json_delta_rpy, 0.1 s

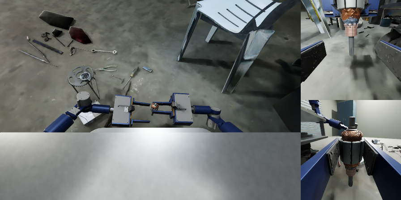R 399 -21 274, 0 99 11, 100 0 0, 36. L 399 17 208, -1 -98 -21, -100 1 -1, 86. Base. Camera 115 0 901, 46 0 -89, 0 -100 0

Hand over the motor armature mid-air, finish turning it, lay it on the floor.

{"right": {"grip": 0.00}, "base": {"forward": -2.4, "left": -1.9, "turn_left": -0.6}}
